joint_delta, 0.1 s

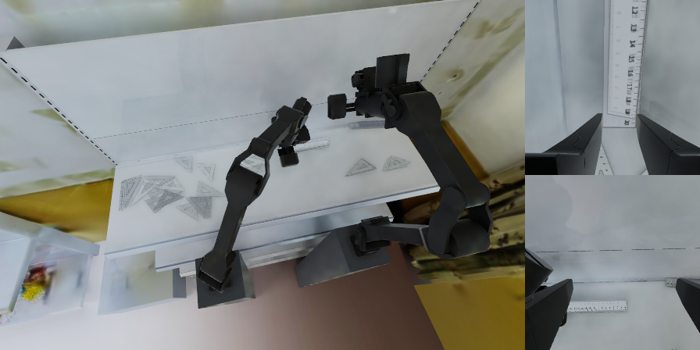R joints 0 71 75 -43 1 1, 362 -239 279, 77 -1 -63, -2 -100 0, 86. L joints -40 132 111 -55 -12 50, 407 -61 41, 31 1 -95, -95 -1 -31, 25. Camera -85 118 754, 47 -10 -87, -21 -98 0

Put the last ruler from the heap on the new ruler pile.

L499498485518499504515
